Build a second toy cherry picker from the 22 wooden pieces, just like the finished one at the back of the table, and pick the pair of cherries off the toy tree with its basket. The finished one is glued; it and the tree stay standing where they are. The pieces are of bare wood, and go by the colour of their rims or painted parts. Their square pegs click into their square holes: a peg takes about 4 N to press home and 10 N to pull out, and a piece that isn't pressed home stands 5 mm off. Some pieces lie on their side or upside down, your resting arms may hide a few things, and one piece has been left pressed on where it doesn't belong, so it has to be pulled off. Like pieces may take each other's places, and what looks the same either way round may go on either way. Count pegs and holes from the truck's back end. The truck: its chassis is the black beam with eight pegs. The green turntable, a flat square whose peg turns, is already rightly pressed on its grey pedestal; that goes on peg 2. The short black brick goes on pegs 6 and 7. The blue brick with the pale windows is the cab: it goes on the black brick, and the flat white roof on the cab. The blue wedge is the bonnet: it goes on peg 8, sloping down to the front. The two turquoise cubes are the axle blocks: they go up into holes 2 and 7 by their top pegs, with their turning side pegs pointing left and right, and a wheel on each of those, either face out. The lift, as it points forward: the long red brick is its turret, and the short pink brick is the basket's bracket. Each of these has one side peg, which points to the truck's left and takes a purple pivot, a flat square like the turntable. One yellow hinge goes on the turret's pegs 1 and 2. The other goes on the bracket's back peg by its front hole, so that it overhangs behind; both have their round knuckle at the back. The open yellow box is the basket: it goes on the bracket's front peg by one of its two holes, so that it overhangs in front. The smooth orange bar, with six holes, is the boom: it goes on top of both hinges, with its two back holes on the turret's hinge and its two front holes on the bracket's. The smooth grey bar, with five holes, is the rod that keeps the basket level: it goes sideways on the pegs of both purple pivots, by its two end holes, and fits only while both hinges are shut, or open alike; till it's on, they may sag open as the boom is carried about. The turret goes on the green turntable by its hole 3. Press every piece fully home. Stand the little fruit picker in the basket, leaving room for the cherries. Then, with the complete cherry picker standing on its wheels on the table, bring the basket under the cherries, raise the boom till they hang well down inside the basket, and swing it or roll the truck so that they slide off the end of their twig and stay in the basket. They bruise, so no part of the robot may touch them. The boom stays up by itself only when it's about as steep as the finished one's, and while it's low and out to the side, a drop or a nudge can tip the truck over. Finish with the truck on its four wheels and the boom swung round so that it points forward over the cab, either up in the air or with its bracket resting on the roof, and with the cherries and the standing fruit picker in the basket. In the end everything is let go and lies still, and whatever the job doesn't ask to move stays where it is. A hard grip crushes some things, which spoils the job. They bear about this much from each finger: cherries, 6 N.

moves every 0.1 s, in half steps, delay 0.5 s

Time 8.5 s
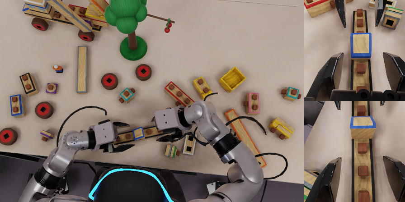C575 R501722289431571483476500597053e556685258 L486716286585549519520503402053e425699239

R483520496
R485522493
R487522493
R493520495
R493520493
R493520493
R491518493
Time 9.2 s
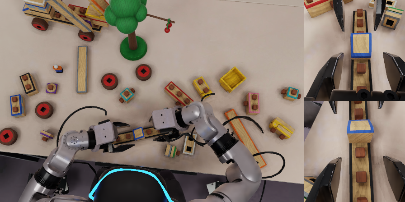C575 R498724289430570484478500597053e555686258 L486716286585549519520503402053e425699239

R495516492
R497514494
R499512494500500496460
R499510494500500496460
R501508494500500498460
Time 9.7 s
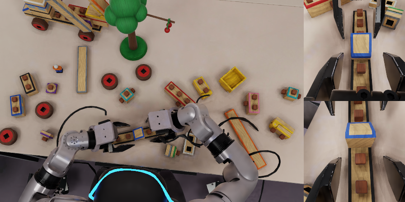C575 R496726289430570484478500597053e554687259 L486716286585549519520503402053e425699239

R501508494500500498469
R501506494500498498469
R502506496500498498469
R502506496
R502506496
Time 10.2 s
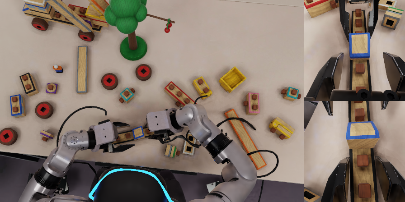C575 R496727288431571484479500598031e553688259 L486716286585549519520503402053e425699239

R500506496
R502506496
R502506496
R502506496
R502506496
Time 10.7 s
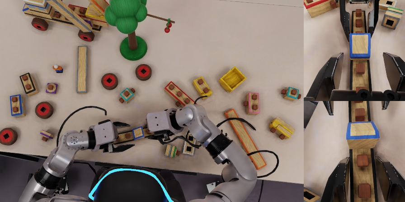C575 R496727288431571485478500598031e553688259 L486716286585549519520503402053e425700239

R502506496
R502506496 L509506505500500498500
R502506496 L515512511498500496500
R502506496 L523516510
R502506496 L523516506
R502506496 L521512504
R502506496 L516508502
R502506496 L514508503
R502506496 L516508502
R502506496 L516508502
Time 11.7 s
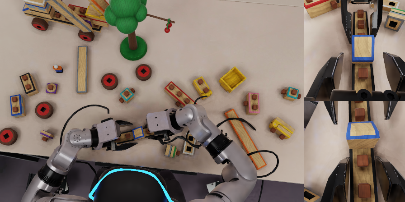C575 R496727288431571485478499598031e553688258 L488718287586548518520501402053e426701241

R502506496 L512506501
R502506496 L510504501
R500506496 L508502501500500498460
R502506496 L506500499500500498460
R502506496 L504500500500500498461
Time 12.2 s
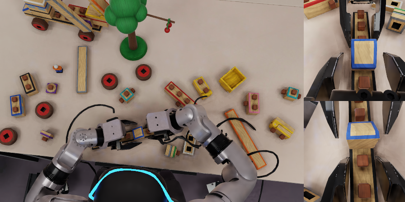C575 R496727288431571485478499598031e553688258 L491720288586548518520501402053e428702242

R502506496 L504498498502500498469
R502506496 L504498500502500498469
R500506496 L504498500500500498469
R502506496
R502506496
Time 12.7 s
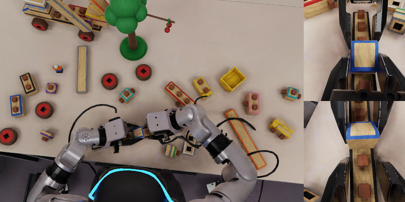C575 R496727288431571485478499598031e553688258 L492721288586548518521501402031e429703242

R502506496
R502506496
R502506496
R502506496
R502506496
R502506496
R500508496 L504496500
R502508496 L504492500
R502510496 L502488500
R502510496 L502484498
R502510496 L502482500
R502512496 L504478500
R504512498 L506476501504502496490
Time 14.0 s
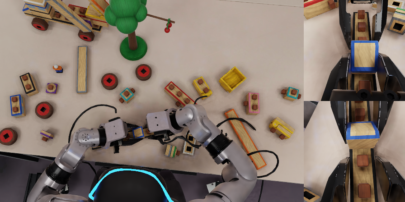C575 R496727288431571485478499597031e553688259 L492721288586548519521501402031e429703242

R506512497 L506472501506504495490
R508512499498504496490 L506466501508504495490
R508512499498504496490 L508462501507504493490
R510514499495504494490 L510460501507504493490
R512512499495506494490 L512456503507504491490
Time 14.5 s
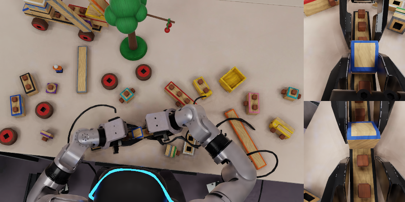C575 R495727288430570484476499597031e553688259 L491720288584551519522499403031e429703243

R514512499495506494490 L512452503509506491490
R514512499495506492490 L514452503511506489490
R516514500495506492490 L514456503511506489490
R518518498495506490490 L516460502513508489490
R518518498495506492490 L516462502513508489490
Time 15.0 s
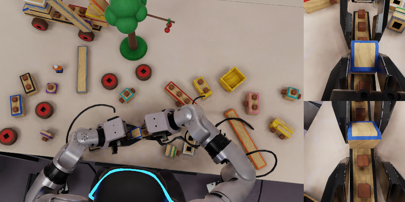C575 R494726288429569484475497597031e553688259 L490719288582553519524497403031e428702243

R518520500495506492490 L516462502513508489490
R518520500495508492490 L516462502513508489490
R518522498493506491490 L516466500511508489490
R520524496493508491490 L514474499509506491490
R519526494491506489490 L514478497507506491490
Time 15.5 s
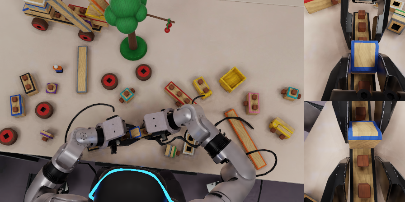C575 R493725288429569484474497597031e553688259 L490718288582554519524497403031e428702244

R519528492491508489490 L514480495507506491490
R519530492489508489490 L512484495505506493490
R519532490489508489490 L512486495503506494490
R519532490489508489490 L510488495504506496490
R517532490489508489490 L508490495502504496490
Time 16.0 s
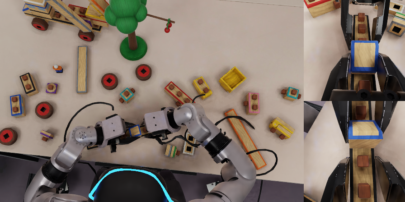C575 R493723289428568485474494596031e553688259 L490716289583553520524499403031e428701245

R504510496 L473550511482484520490
R504510498 L465560514476480523490
R502514498 L473544509482484518490
R502516498 L475536509483486516490
R502518498 L477532506483488516490
